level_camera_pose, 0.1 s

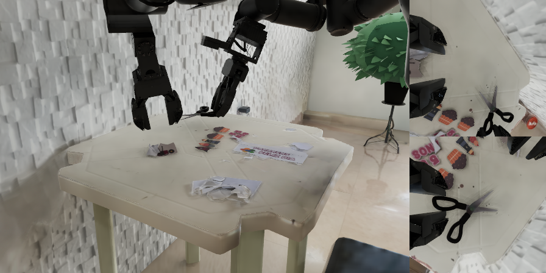R 38 264 962, -39 92 -9, -22 0 97, 31. L -119 253 800, 4 90 42, 97 -15 22, 49. Camera 305, 0 34 94, 100 0 0
R509566490461592491478500597031 L470563450504590542597485522049

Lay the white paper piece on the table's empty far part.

R510566491461592491478500597006 L472566445500591542597490521064
